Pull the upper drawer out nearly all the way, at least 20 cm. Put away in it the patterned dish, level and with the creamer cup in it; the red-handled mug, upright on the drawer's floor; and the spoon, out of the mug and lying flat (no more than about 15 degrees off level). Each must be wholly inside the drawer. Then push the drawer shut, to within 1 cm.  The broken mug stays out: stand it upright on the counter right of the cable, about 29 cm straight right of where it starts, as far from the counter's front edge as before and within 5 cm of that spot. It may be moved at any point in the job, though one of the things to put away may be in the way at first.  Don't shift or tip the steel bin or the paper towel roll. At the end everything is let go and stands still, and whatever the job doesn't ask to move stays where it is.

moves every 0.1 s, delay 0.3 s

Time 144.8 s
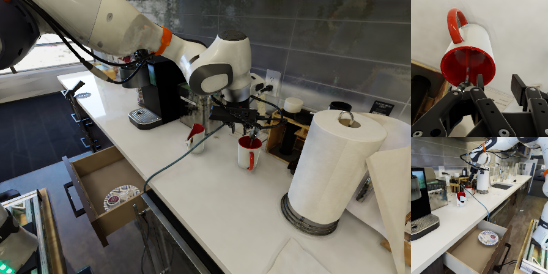C534 R529600405517595527408505538040e413506341

hold
R502506503
R503511505500502500500
R504519509
R506526513500503499500
R508530516
R509532517
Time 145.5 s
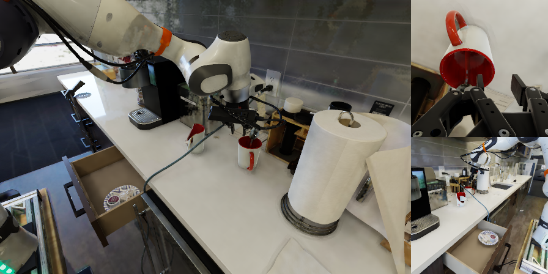C534 R528600405516595526408505539040e413506342

R510529514
R511524512
R512521511
R512519511
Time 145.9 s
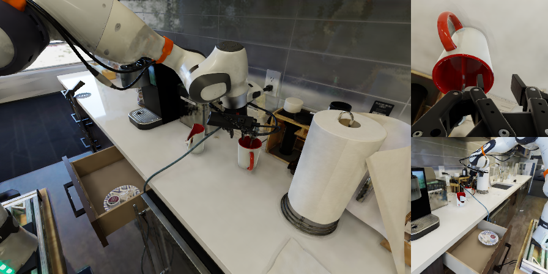C534 R528607407517595526409505541040e414509343

R513518512
R513518513
R513513512
R513509511
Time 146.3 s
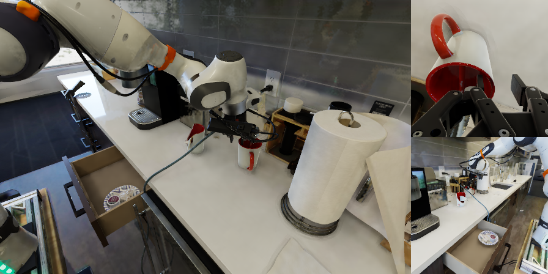C534 R528613408517595525409505541040e416511344

R512506510
R512504510
R511504509
R511505509
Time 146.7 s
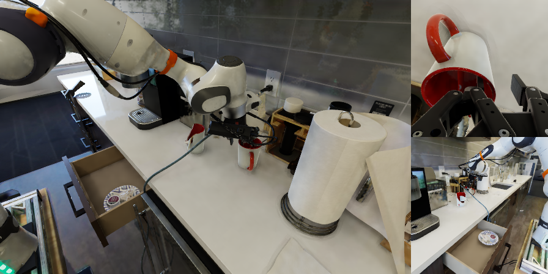C534 R529616409517595525409505541040e418512344

R510505508501501499460
R508504506501501500460
R505502503500501500463
R503500501500500500472
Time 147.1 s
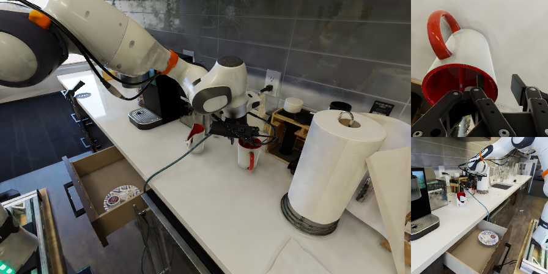C534 R530616410517595526409505541039e418513345

R501499499500500500482
R498499498500500500489
R497495497500500500489
R496492496500500500489
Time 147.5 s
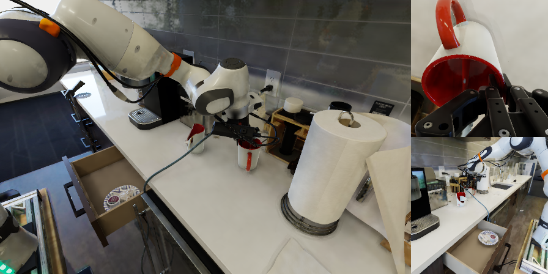C534 R532617412518595526409505542012e420516346

R494483495
R492475493
R490467492
R488460490
R488465490
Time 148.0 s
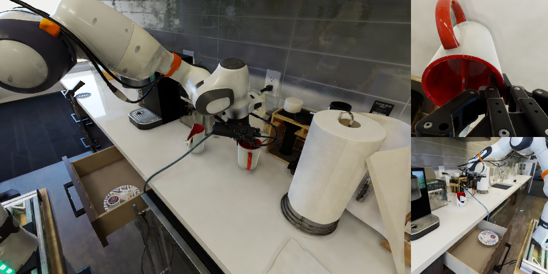C534 R532617412518595526409505542011e420516346

R488473490
R487482491
R487489492
R488491493
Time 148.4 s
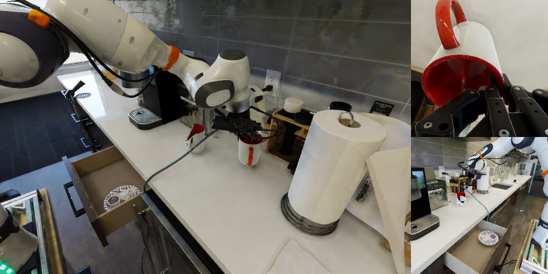C534 R533610411519595527410506542011e418513345

R489490494
R491491496
R494493499
R497497501
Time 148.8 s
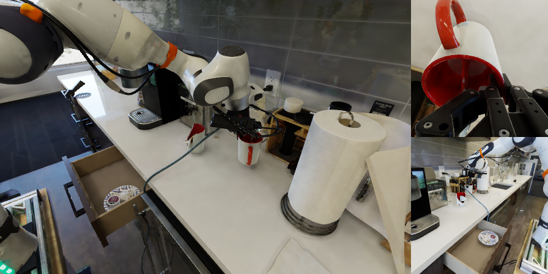C534 R531609410519595526410506542011e417511344

R499501502
R501503503
R503503502
R504501502
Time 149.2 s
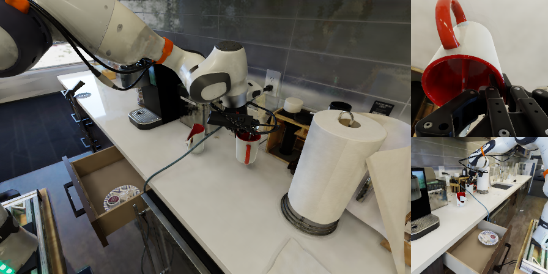C534 R529606409518595526410506542011e415509343

R505501502
R504501502
R504501503
R504501503
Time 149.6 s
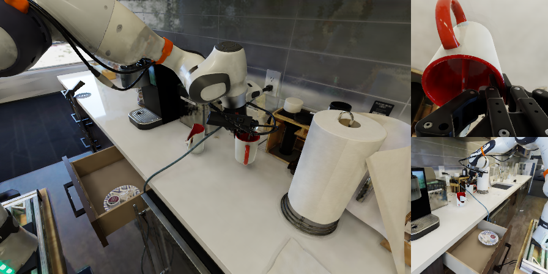C534 R528607409517595526410505542011e415509343

R504501503
R505501502
R505501502
R504500502
R503500501
R502500501
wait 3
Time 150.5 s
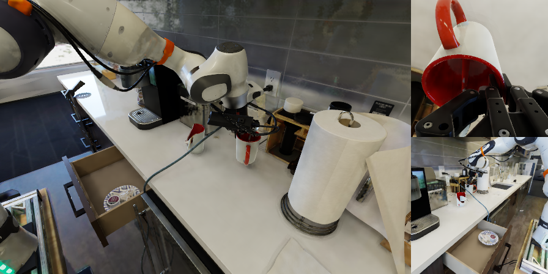C534 R529607409518595526410505542011e415509343

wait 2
R492498496499501500490
R485496492499503500490
R472492486499506500490
R458488479499508501490
R456487478499508501490
R449484473499509501490
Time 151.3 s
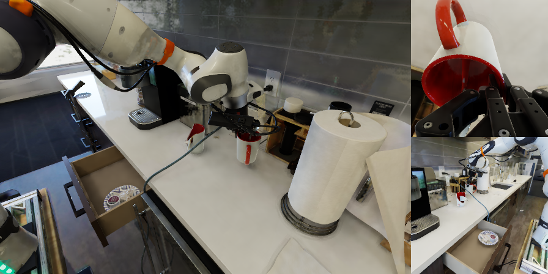C534 R529607409518595527410506543011e415509343

R446483470499511501490
R442483467499512501490
R450487471499510501490
R448486470499510501490
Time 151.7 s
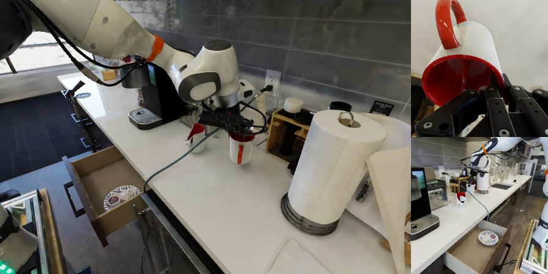C534 R522604406520595526412505547011e408503341

R447486469499511500490
R444486467499512500490
R451487470499510500490
R449487471499510500490
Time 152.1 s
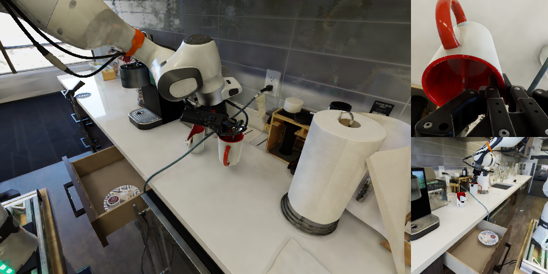C534 R511601401521595524416505554011e398495339

R447487473500511500490
R443487473500512500490
R450489477500510500490
R447489480500509500490
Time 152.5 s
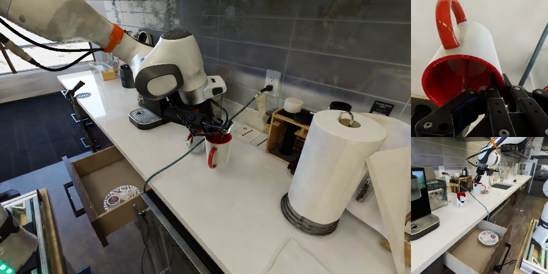C534 R500598396523595522420505560011e388490336

R444490483500509499490
R440491484500509499490
R448492486500508499490
R447494488500508499490
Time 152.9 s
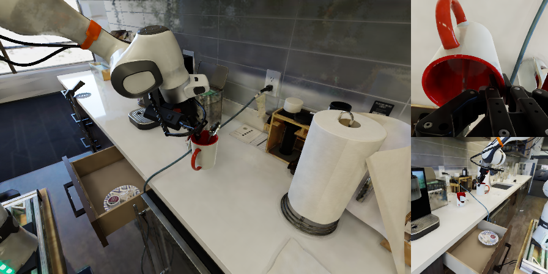C534 R489596391524595520425505566011e376486333

R446495491500508499490
R442497493500508499490
R450497494500507499490
R450498496500506499490
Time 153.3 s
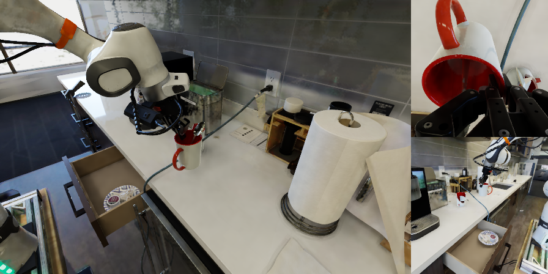C534 R476594390525595519428505569011e365484330

R450499499500506499490
R447501502501506499490
R455501501501505499490
R455502503501504498490
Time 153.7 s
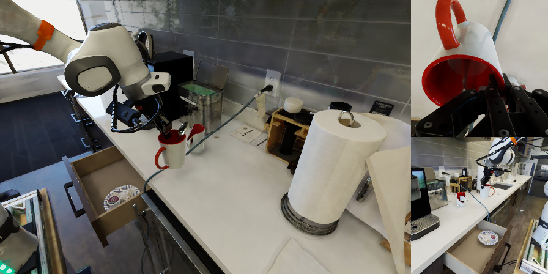C534 R463595392525595517431505572011e355484328

R455503504500504498490
R452505507500504498490
R460504505501504499490
R459504506501504499490
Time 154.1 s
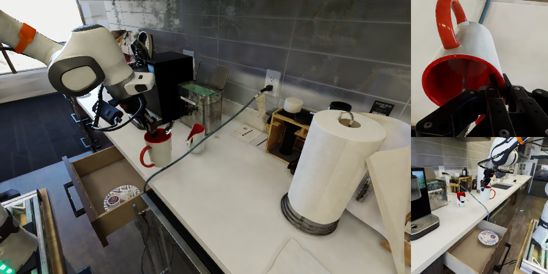C534 R451596396525595517432505573011e347484326

R459504506501504499490
R456506509501504498490
R463504506501504498490
R462505506500504498490
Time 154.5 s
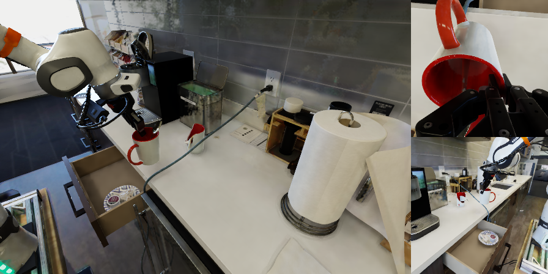C534 R440598401525595517432505573011e341485324

R462505506500504498490
R458506508500504498490
R465505505501504499490
R465505505501504499490
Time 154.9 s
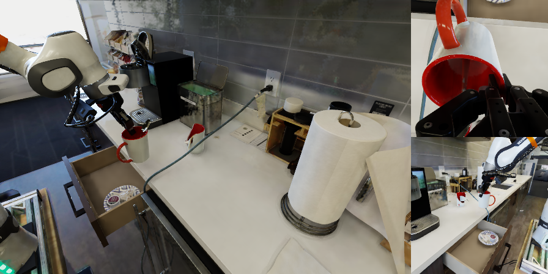C534 R428600407525595517432505573011e337486322

R464505505501504498490
R461506508501504498490e477509491
R467505505501503498490
R467505505501503498490
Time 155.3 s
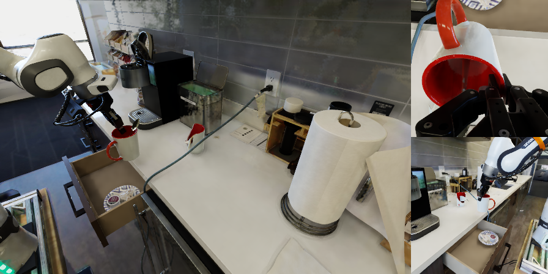C534 R417602412525595517432505573011e334487321

R468505505500504498490
R464506508500504498490
R470504506500504498490
R469503508501504498490
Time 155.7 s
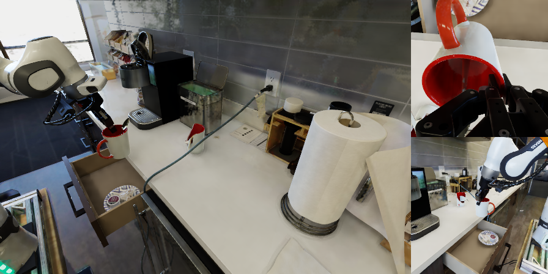C534 R406604418525595517432505573011e331488321

R469502511501504499490
R465503514501504499490
R471502511501504499490
R471509511501504499490
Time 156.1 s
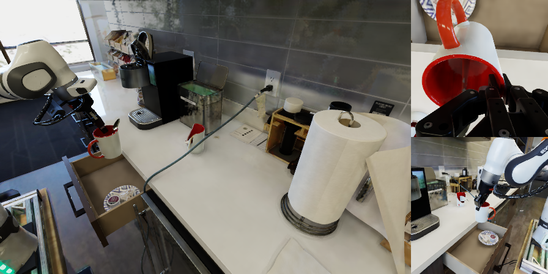C534 R395607422525595517432505573011e329489321

R470514512500504500490
R469519513500504500490
R475529512500504500490
R483537510500504500490
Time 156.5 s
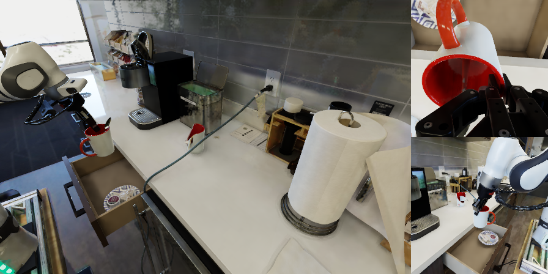C534 R384608426527595518432506573011e327490322

R492537507500503500490
R499541503499503501490
R503544501499503501490
R505537500499503501490
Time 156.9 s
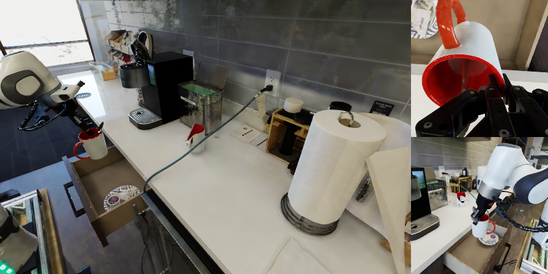C534 R374617430527595518432505573011e327490328

R506539499500503501490
R506540498500503501490
R506534498500503500490
R507538496499503499490
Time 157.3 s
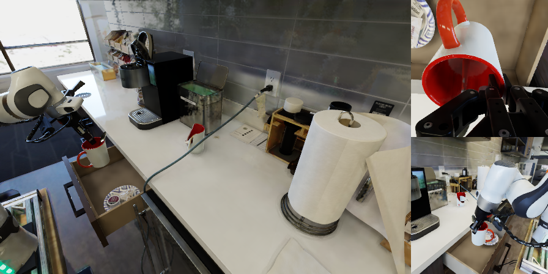C534 R373629431527595518432505573011e331490340

R507541497
R507536496
R512535491499503498490
R514535486499503497490
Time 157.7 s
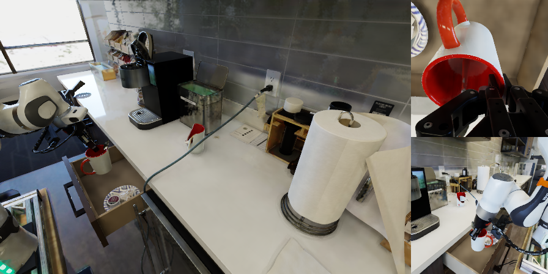C534 R373639431525595518432504574011e334493351

R515532482499503497490
R515530478499503497490
R515526477499503498490
R514523476499503498490
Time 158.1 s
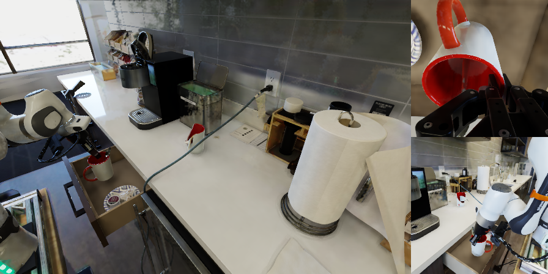C534 R373648430525595518432504574011e335497361

R512519479
R510516482
R508515484
R508514485
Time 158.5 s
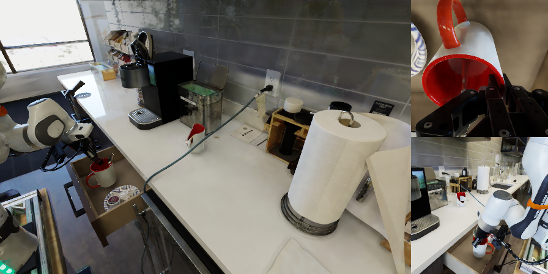C534 R375655427526595518433505574011e335500367

R508512486
R508509487
R507506488
R506505489
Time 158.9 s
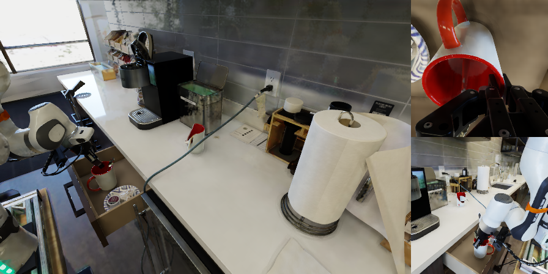C534 R376658425526595518433505574011e335502370

R505505489
R505504490
R504503492500501500527
R503501496500500500527
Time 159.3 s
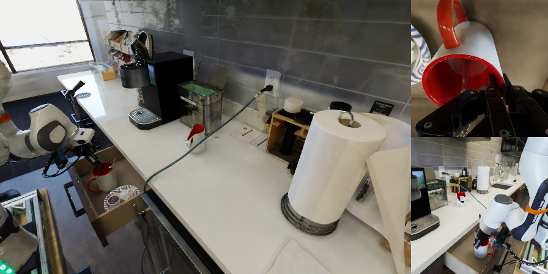C534 R377659425527595517434505575011e335503371

R501500499500500500526
R500501499499500500518
R497495498499500500509
R495489497
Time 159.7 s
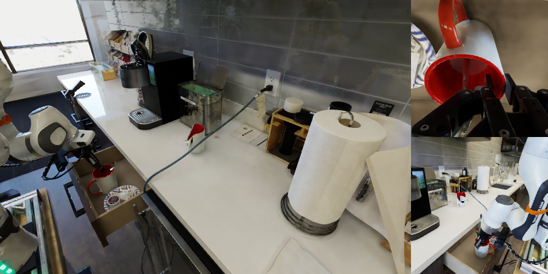C534 R378660423527595517434505575025e335504372

R491474494
R487461490
R490456486501507500505
R492457483502512499505
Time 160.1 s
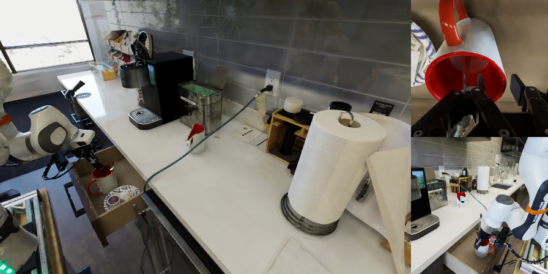C534 R379659423528594518434505575038e334503370

R501468481504517497510
R509478482504520495506
R517484485505522493510
R524485488506523491505
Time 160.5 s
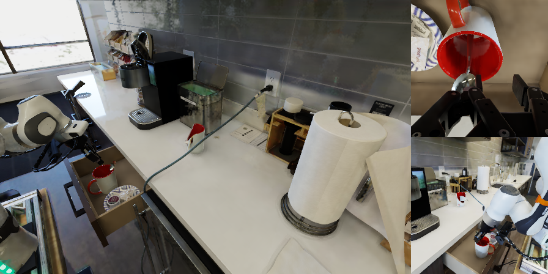C534 R379646422532593519440505580044e328497357

R528484491506523489510
R528483491506523488505e442533479
R521487494504517490500e452529482
R512490498502510493500
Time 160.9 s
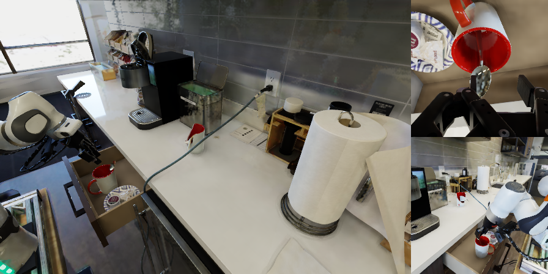C534 R382641419539590517458501591055e320498349

R505493501501505495500
R501496501500503498500
R499498501
R498499500
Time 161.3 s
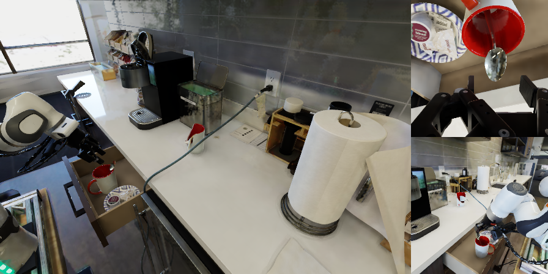C534 R388638417549586515471499596060e310503345

R497499501
R498498501
hold
hold
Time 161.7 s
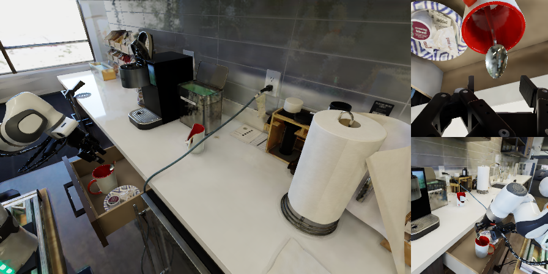C534 R388638417550585514474499597060e308505345

hold
hold
hold
hold
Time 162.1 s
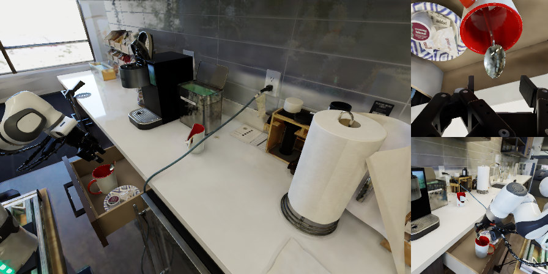C534 R387637417550585514474500597060e307506344

hold
hold
R501507500
R503512501500499500500
